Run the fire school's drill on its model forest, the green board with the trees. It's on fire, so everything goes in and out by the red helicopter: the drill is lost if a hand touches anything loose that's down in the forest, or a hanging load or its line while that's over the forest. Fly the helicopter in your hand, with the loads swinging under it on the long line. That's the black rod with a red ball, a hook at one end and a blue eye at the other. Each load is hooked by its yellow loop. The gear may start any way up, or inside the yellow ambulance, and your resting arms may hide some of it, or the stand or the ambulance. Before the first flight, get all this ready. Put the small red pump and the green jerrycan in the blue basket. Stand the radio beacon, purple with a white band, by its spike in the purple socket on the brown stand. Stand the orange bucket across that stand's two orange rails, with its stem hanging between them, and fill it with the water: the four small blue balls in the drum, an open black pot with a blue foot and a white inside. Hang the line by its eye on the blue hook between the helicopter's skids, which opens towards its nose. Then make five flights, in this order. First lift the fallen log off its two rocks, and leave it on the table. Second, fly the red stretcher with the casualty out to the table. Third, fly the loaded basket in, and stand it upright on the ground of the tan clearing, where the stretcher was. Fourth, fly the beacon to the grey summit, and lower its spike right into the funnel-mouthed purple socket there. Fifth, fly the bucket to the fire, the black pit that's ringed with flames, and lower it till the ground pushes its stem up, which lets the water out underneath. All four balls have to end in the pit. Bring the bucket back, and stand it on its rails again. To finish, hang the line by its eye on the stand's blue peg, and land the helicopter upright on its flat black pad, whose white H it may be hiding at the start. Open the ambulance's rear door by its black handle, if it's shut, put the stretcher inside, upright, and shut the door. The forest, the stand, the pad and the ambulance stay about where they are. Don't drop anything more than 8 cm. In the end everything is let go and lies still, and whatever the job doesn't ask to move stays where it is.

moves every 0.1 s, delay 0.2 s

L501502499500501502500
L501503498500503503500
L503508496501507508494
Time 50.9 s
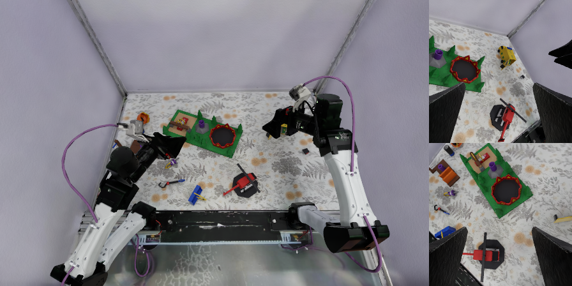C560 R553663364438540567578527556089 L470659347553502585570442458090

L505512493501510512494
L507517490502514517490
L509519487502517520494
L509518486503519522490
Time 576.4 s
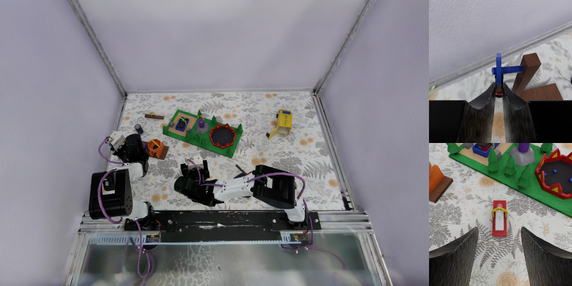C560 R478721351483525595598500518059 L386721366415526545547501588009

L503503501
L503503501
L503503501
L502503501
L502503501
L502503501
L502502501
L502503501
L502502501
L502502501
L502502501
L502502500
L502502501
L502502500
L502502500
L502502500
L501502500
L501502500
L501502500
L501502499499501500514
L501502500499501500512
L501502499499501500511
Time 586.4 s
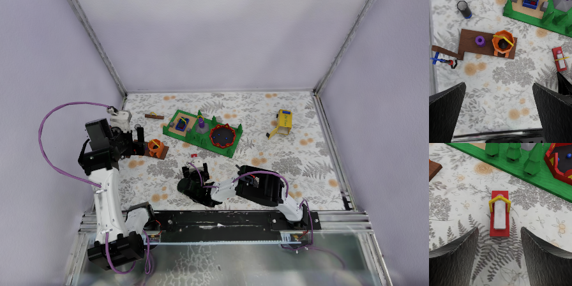C560 R477736355482525595598500518059 L423683353507565576600500490088

R500501501
R500503502
R499505503
R499508504
R499510504
R498512504
R497511504
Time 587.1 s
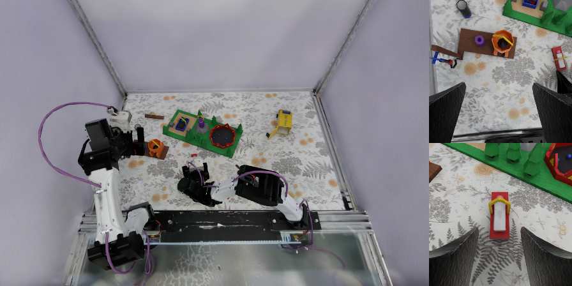C560 R477737356483524595598500518059 L423683353507565575600500490088

R497509504500501500500
R497509503
R496508502
R495504502
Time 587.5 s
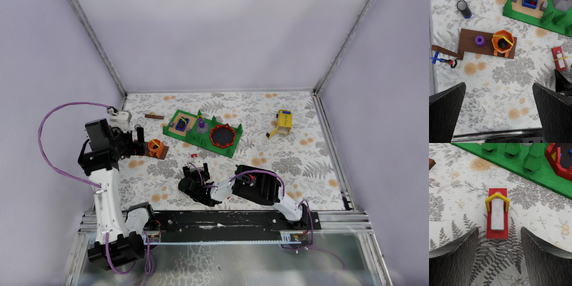C560 R478740356484525595598498517059 L423683353507565576600500490088

R494502502
R494502502
R495502502
R495502502
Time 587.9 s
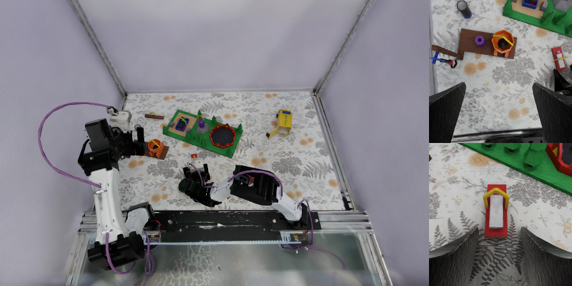C560 R478742356484525595598499517059 L423683353507565576600500490088

R496502501
R496502501
R496502501
R496502501
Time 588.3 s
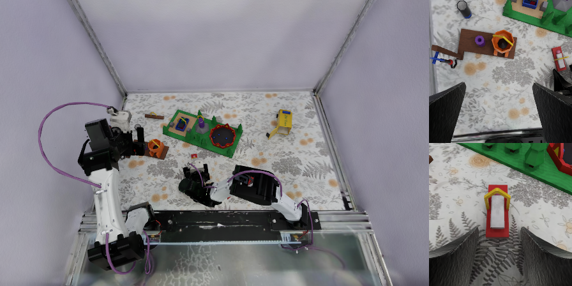C560 R477742357483525595598500517059 L423683353507565576600500490088

R496502501
R496502501
R496502501
R497502501
R498502501
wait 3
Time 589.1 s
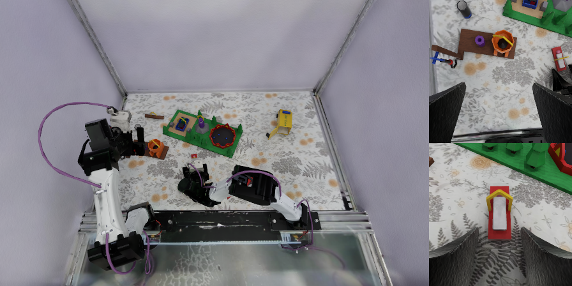C560 R477742357484524596599500517059 L423683353507565576600500490088

hold
hold
hold
hold
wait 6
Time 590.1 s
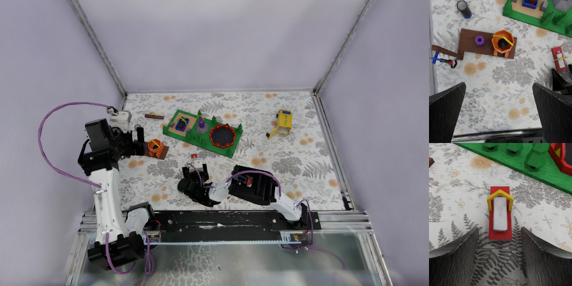C560 R477742357484524596599500516059 L423683353507565576600500490088

R500500500
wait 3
R500500500500500500460
R500500500500500500460
R500500499500500500460
R499500499500499500472
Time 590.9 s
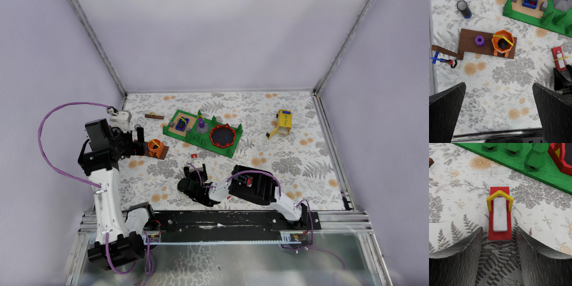C560 R477742357484524596599500516030 L423683353507565576600500490088

R499500499500499500471
R499500499500499500471
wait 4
R500496499
R500493498
R500484498
R500474498
R506462494500501500490
R510450491
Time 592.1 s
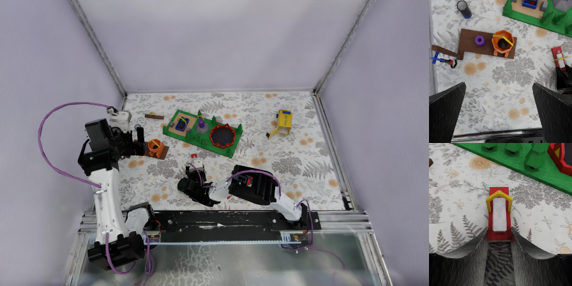C560 R477742357484525596599500516030 L423683353507565576600500490088

R521437483501504502490
R531430476501506504490
R543431469501508504490
R551434463501509502490
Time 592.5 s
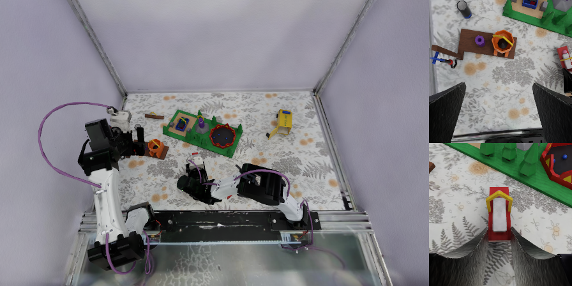C560 R480731355485529595599498517030 L423683353507565576600500490088

R558439462502511501490
R564442463502512499490
R552458476504511498490
R553456478505511498490
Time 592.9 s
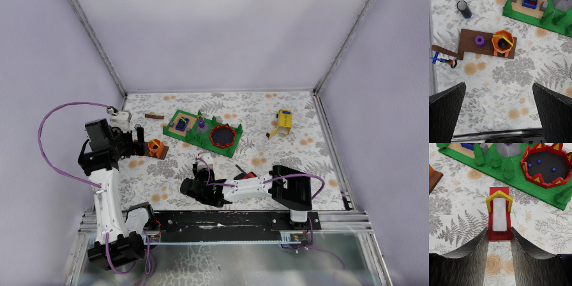C560 R491714343487533593599503513030 L423683353507565576600500490088

R552448479506511500490
R553444480507510501490
R554441483509508503490
R555446490510508503490
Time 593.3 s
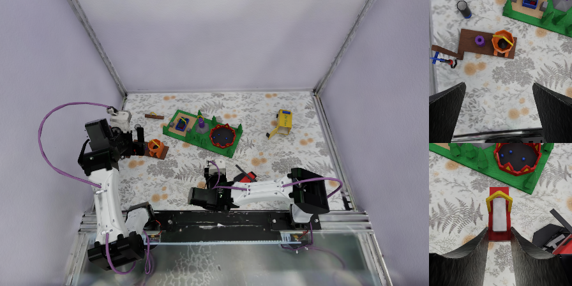C560 R504708335495538592600498506030 L423683353507565576600500490088

R556457497510507502490
R555464502510506502490
R556468505510505501490
R545475506510503500490
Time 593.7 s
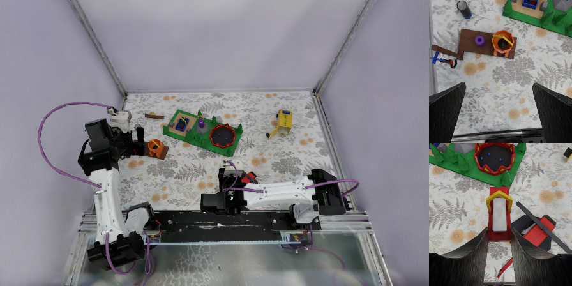C560 R518699331501538592600502498030 L423683353507565576600500490088

R544480508510502499490
R545484510510502498490
R551486512510502498490
R543484512510502499490
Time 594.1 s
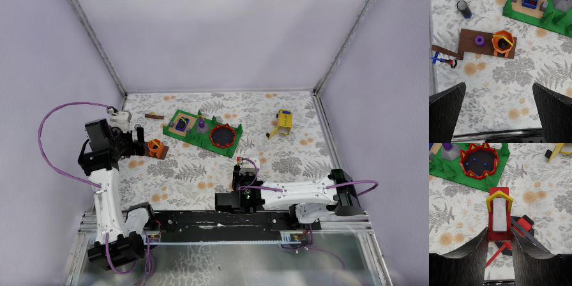C560 R530696331503538592600503495030 L423683353507565576600500490088

R542485515510502498490
R543489517510502496490
R549492519510503494490
R536490516510502496490
